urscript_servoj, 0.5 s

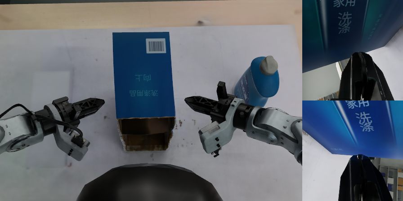R joints -49 -49 49 30 -34 -43 0, 322 -66 121, 41 81 -42, 39 26 88, 0. L joints -50 68 -62 22 43 -39 20, 312 122 121, 49 -77 -42, -16 39 -91, 0. Camera 80 10 784, 34 1 -94, 2 -100 0
servoj([-0.8528, -0.8500, 0.8620, 0.5242, -0.5912, -0.7423, -0.0045]) # right
rq_move(255) # right
servoj([-0.8808, 1.1845, -1.0840, 0.3882, 0.7442, -0.6846, 0.3430]) # left
rq_move(255) # left

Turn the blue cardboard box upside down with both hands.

servoj([-0.9361, -0.7727, 0.8748, 0.7647, -0.3287, -0.8970, 0.1848]) # right
servoj([-0.9706, 1.1103, -1.1141, 0.6057, 0.5339, -0.9038, 0.1922]) # left
